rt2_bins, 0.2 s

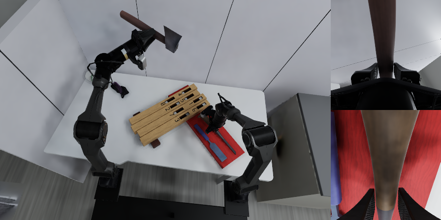R 302 -206 59, -2 -3 -100, 71 -70 1, 26. L 471 145 520, 66 -74 14, -27 -6 96, 34. Camera -152 46 1089, 46 3 -89, 10 -99 2

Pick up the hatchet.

0 128 128 128 128 128 127 255 128 128 128 128 128 128 255
